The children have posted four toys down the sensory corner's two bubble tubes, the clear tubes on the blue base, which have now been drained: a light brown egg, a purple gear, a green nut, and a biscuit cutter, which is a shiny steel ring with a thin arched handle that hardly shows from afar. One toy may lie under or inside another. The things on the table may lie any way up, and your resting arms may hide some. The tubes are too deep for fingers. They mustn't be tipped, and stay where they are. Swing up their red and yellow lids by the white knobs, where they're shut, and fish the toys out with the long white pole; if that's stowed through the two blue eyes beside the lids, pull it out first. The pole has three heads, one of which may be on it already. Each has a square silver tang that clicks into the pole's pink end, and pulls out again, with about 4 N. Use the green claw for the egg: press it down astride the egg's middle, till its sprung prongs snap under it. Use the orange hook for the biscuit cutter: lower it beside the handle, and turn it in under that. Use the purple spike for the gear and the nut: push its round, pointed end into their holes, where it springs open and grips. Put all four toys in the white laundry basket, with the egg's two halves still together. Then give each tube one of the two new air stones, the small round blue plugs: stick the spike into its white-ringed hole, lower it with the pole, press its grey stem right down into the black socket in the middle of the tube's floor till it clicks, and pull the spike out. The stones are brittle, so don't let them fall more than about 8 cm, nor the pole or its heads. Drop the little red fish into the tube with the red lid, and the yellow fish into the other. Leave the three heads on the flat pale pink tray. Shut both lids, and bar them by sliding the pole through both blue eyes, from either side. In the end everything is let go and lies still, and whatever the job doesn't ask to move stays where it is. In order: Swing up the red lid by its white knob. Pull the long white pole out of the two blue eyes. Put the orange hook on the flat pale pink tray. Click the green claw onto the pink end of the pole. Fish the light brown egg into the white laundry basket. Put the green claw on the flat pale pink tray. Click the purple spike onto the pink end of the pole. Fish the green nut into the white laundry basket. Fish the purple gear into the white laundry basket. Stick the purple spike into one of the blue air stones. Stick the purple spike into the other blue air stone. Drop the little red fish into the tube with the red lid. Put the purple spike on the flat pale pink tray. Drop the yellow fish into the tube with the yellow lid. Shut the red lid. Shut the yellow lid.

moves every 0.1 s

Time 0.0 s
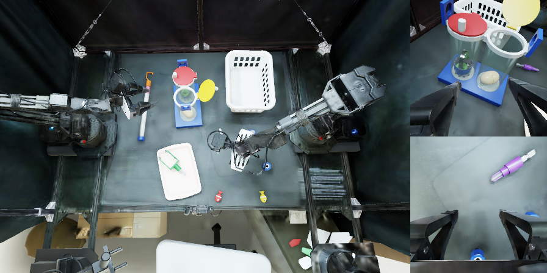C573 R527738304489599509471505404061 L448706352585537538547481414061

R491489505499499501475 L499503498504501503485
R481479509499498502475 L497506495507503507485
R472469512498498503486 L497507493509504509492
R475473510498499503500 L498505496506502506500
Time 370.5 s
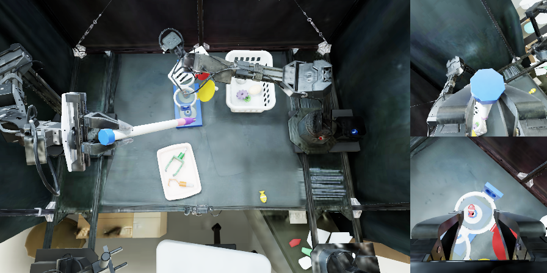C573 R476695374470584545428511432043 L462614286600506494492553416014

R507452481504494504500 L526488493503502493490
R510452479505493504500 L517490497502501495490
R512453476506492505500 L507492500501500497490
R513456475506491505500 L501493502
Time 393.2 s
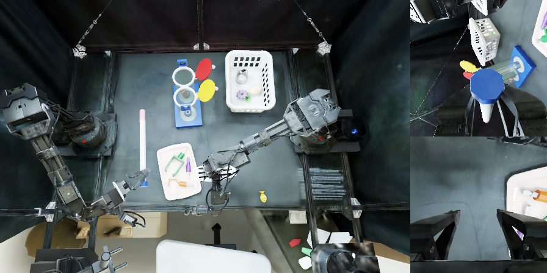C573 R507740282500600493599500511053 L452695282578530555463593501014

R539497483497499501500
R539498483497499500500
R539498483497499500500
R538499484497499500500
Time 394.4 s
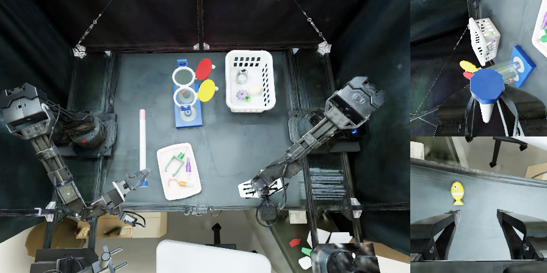C573 R545741268501599485599501516053 L452695282578530555463593501014

R520502493
R519501493
R517502494
R514501496
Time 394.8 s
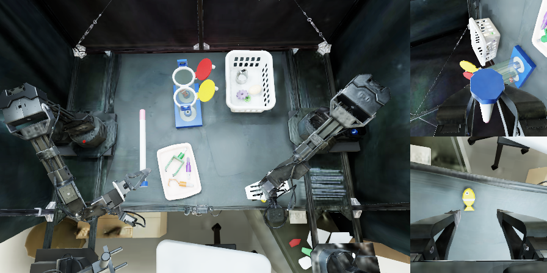C573 R551741266501599484598502517053 L452695282578530555463593501014

R512502497499500499500
R509501497
R509502498
R508501497
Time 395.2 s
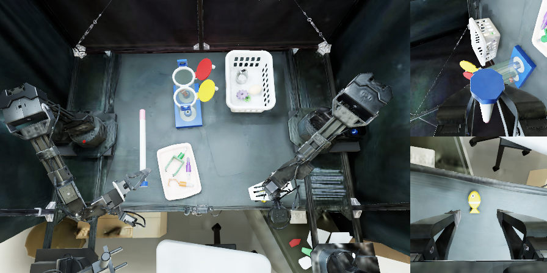C573 R554741265501599483598502517053 L452695282578530555463593501014

R509502497
R509502498
R506502498
R504502499
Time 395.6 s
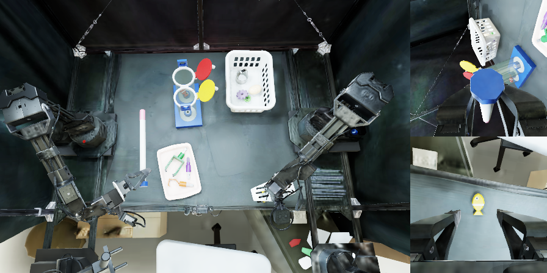C573 R556742264501599483598502518053 L452695282578530555463593501014

R503501500
R503502500
R502501500
R502501500
R502501499
R502501499
R502501500
R502501499
R502501500
R502501499
R502501500
R503502500
R502501500
R503512499
R504520499
R505525498
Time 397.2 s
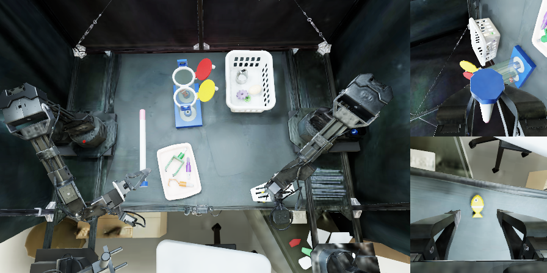C573 R555744264500598482599503517053 L452695282578530555463593501014

R506521499
R504519500
R504518500
R504518500
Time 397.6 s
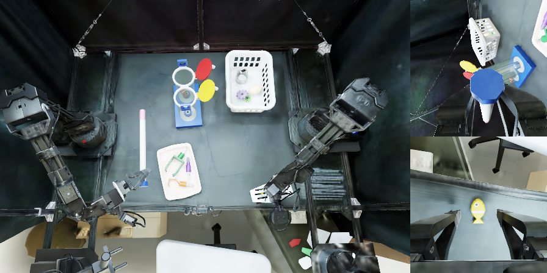C573 R556748263500598482599503516053 L452695282578530555463593501014

R505516500501500497500
R505514500
R504514501
R503513501
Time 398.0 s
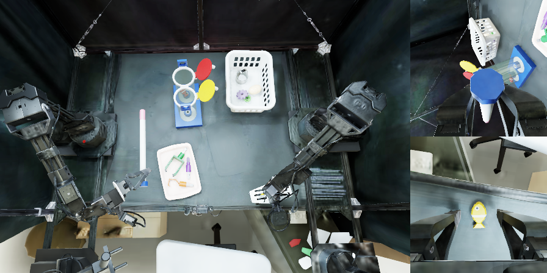C573 R556751262501598482599502516053 L452695282578530555463593501014

R504513501
R504511501
R503509501501500499460
R504508501501500499460
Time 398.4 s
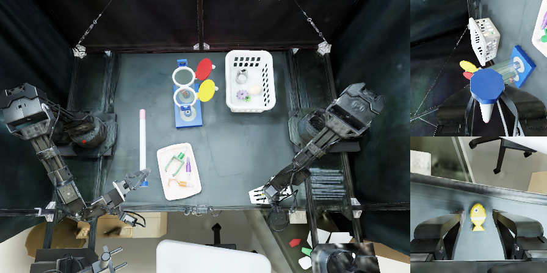C573 R556753262501598481599502516031 L452695282578530555463593501014

R504508502501499498461
R505507503501500498479
R504507503502500498479
R504507503502500498479
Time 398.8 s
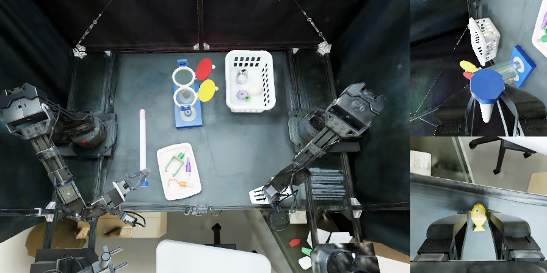C573 R556753262501598481599503517021 L452695282578530555463593501014

R504507503
R504507503
R504507503
R504507502
R504507503
R504507503
R504507503
R504507503
R504507503
R504507503
R504507503
R504507503
R504507503
R504507503502500498514
R504508504502500498510
R504507503501500498507
R503507502
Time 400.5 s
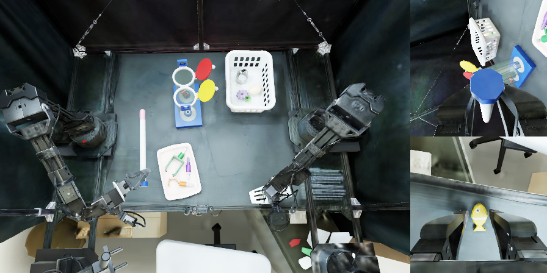C573 R556753262501598481599502517030 L452695282578530555463593501014

R504507502
R503507503
R503507503
R504508503
R504508503502500498470
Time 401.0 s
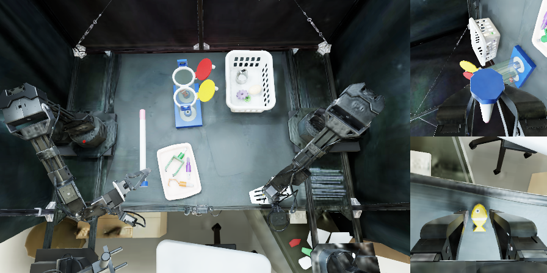C573 R556753262501598481599502517030 L452695282578530555463593501014

R503508503502500498470
R503507503502500498479
R504507502502500498479
R504508503502500498479
R503508503
R503507502
R503507503
R503508503
R503507502
R503507503
R503507502
R503507502
R503508503
R503508503
R503507503
R503507503
R503508503
R500492502
R497476501
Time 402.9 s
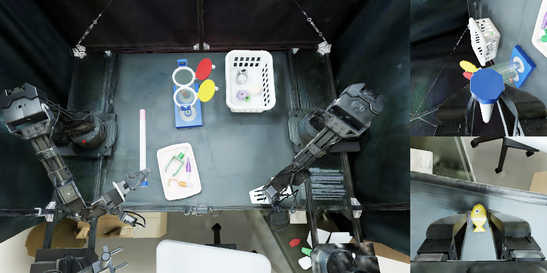C573 R557752262503599483599500517022 L453695282578530555463593501014

R493458503500501500490
R490447505498503501490
R479447519497509502490
R468450531496515503490
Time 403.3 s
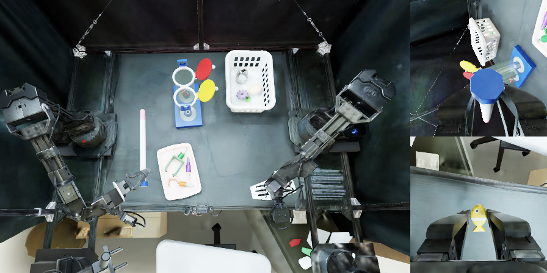C573 R555737265502598482599501515022 L453695282578530555463593501014

R461453539495519503490
R459455541495520503490
R460456541495520503490
R460457540495520503490
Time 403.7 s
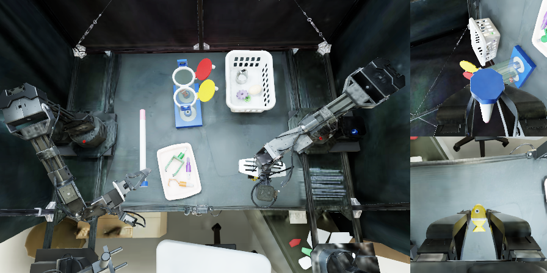C573 R540720281493597478599505489022 L453695282578530555463593501014

R459457541494520503490
R459458541494520503490
R459458543494520503490
R459458543494520503490
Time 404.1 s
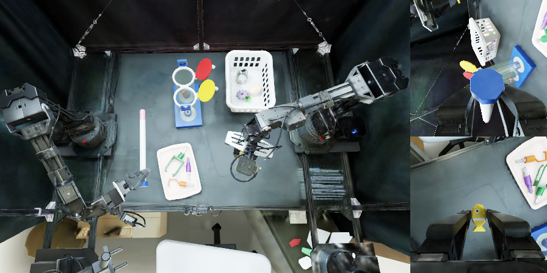C573 R526706296484595475594507466022 L452695282578530555463593501014

R458459543494520503490
R457462544494520503490
R463471538495517502490
R468477533496514502490
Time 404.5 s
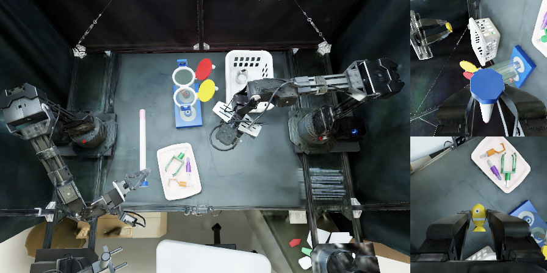C573 R513692311474593474584508446022 L452695282578530555463593501014

R471481529496512501490
R476487521496509501490
R476488523497510501490
R473488526496511501490
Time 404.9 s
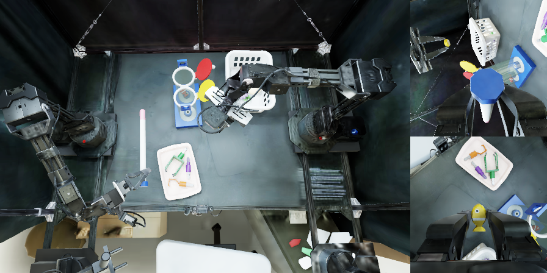C573 R505687318470592474577508436022 L452695282578530555463593501014

R470487529496512501490
R476490525496510501490
R477492525496510502490
R475494528496511502490
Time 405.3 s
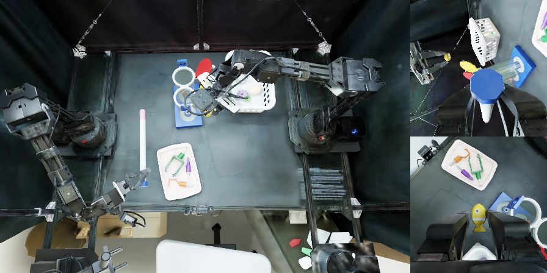C573 R498683326466591475570506428022 L452695282578530555463593501014

R472494534496513502490
R478496527497510501490
R478502526497509501490
R474506526496510502490
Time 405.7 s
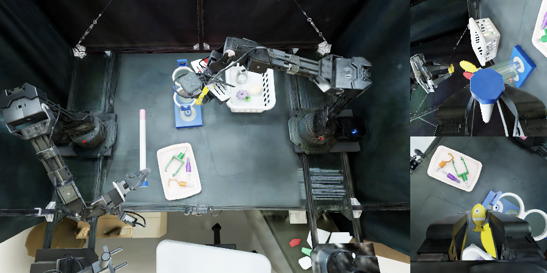C573 R491682336462589477560505420022 L452695282578530555463593501014

R471509530496512502490
R471513534496513502490
R471515533496512503490
R472517531497512503490
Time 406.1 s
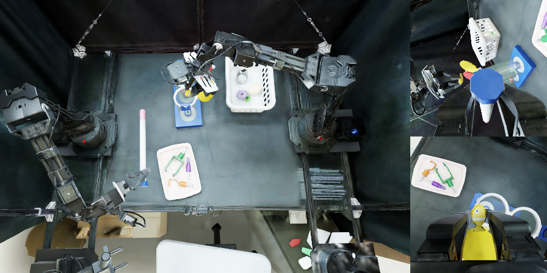C573 R481687347457588479547502412022 L452695282578530555463593501014

R478521523497509503490
R485523516498506502490
R490523511498505501490
R493520508498504500490
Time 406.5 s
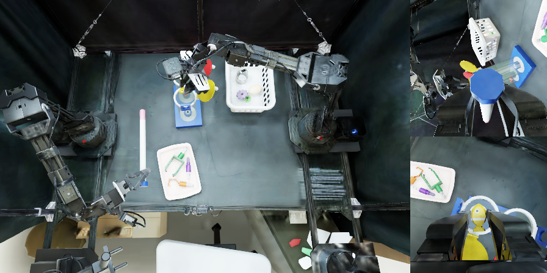C573 R476692351453587481541502409022 L452695282578530555463593501014

R496519506
R497518505
R498516503
R498514502
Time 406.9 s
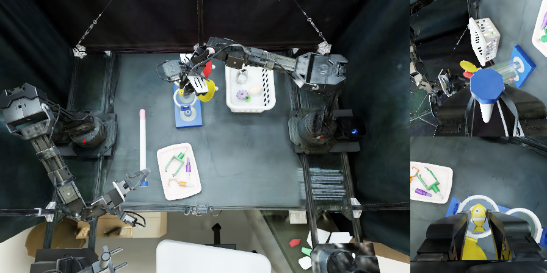C573 R475697352453586482539502408022 L452695282578530555463593501014

R499513503
R499512503
R499513503
R499512502
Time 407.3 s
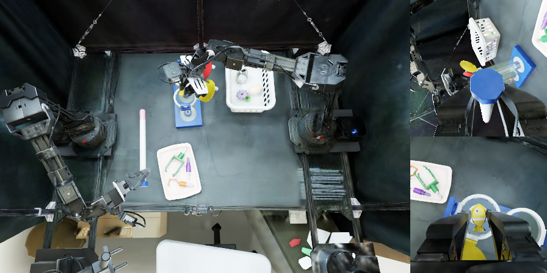C573 R475700352453586482539502408022 L452695282578530555463593501014

R499510503
R498508503
R498507502
R499506503499500500514
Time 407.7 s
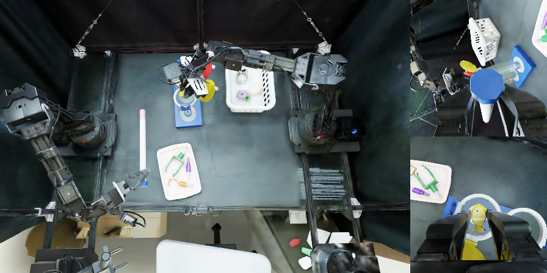C573 R475701352453586482539502408022 L452695282578530555463593501014

R499505502499500500514
R499505502499501500512
R499505504
R499504503
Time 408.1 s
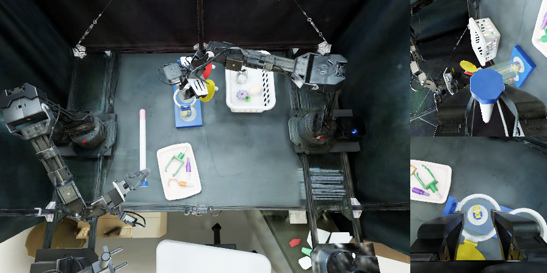C573 R475701352453586481540502408034 L452695282578530555463593501014

R499504503
R499503504
R499503503
R499503504
R499504503
R499503503
R500504503
R499503503
R499503503
R499502503
R499503503
R499503503
R499503504
R499503504
R499502503
R502485506
R505468509
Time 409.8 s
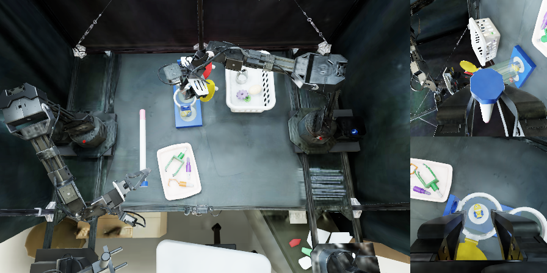C573 R476700352455587481540501408035 L452695282578530555463593501014

R517458516499504501500
R529456520500507503500
R535461520500509504500
R538471517499509503500
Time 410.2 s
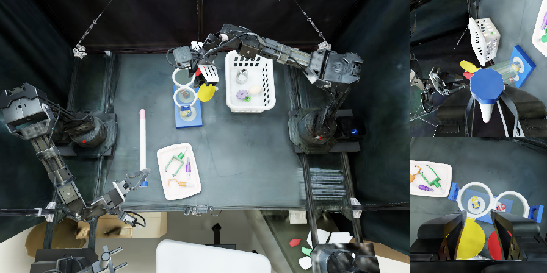C573 R485687358452586484533501406035 L452695282578530555463593501014

R536479514499508502500
R537483512499507503500
R538486510499507503500
R538487511499507503500
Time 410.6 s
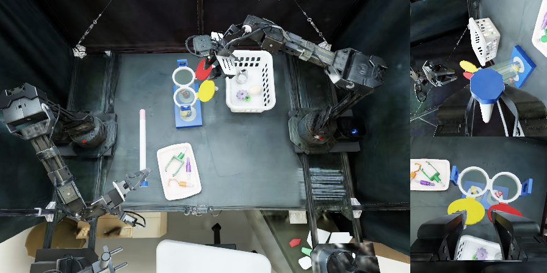C573 R499682362449585488525501403035 L452695282578530555463593501014

R536500513499508501500
R535513514499509500500
R529517513499509500500
R515526509500507499500
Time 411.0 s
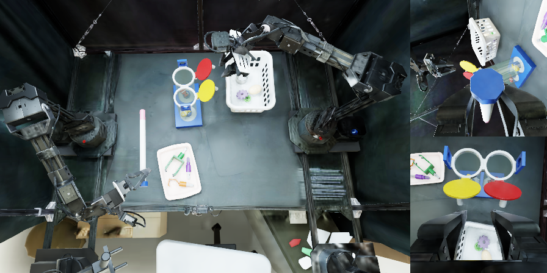C573 R510685366448585493516501401035 L452695282578530555463593501014

R504535506500506498500
R498540504500506497500
R489537501499504498500
R480535499
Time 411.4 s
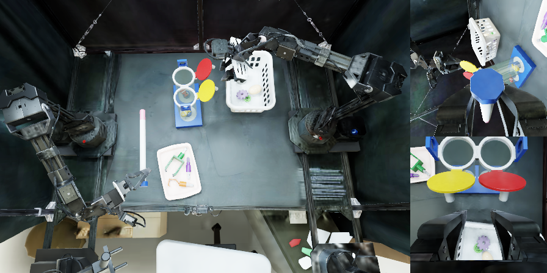C573 R509696368449586496510502401035 L452695282578530555463593501014

R471515498
R466494497
R463481498
R463479498
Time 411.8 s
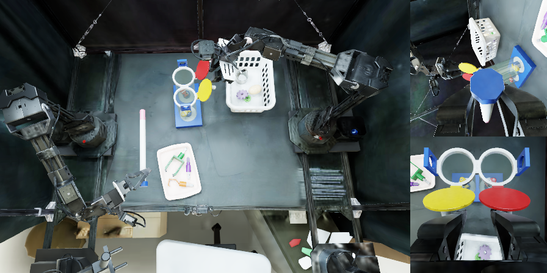C573 R499694367450586496509501400035 L452695282578530555463593501014

R461484498
R458487497
R457496497
R458501496
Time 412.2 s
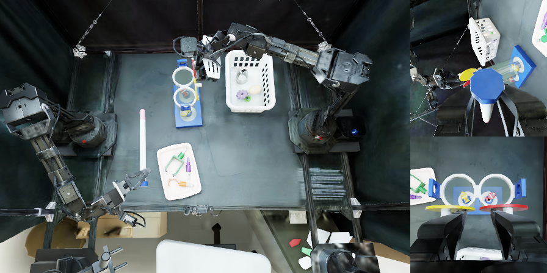C573 R486690365450587496510500400035 L452695282578530555463593501014

R460511497
R462516498
R467525499
R472530498
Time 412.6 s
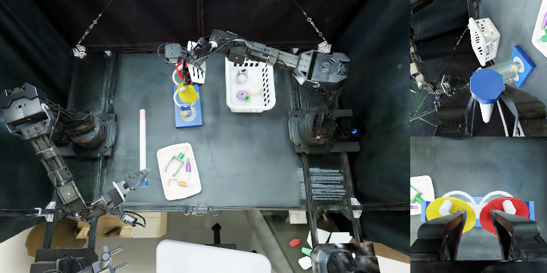C573 R475697364451587495510500401035 L452695282578530555463593501014

R481527499
R488522499
R493518499
R495519498
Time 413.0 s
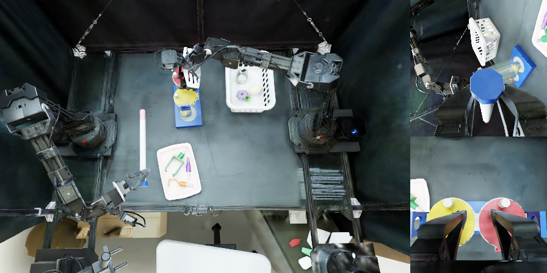C573 R472704364450586496509501400035 L452695282578530555463593501014

R496515498
R497509497
R501490500
R505473503
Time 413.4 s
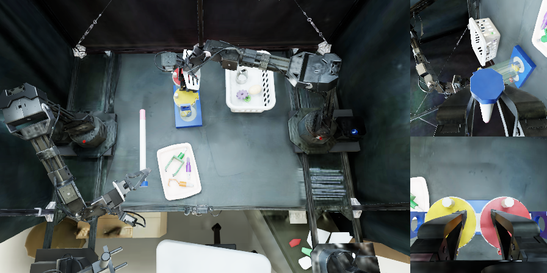C573 R472705363451587495510500401035 L452695282578530555463593501014

R507461503
R509456503
R506465505501502503500
R502476505501502503500
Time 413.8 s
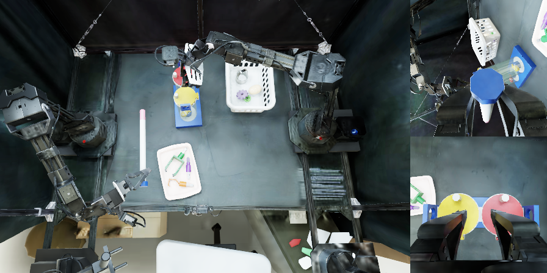C573 R475696363452588494511500401035 L452695282578530555463593501014

R499485504501502503500
R499488504501501503500
R499488504501501503500
R498488503501501503500
R498488503500501503500
R498488503500501503500
R498488503501501504500
R498488503501501504500
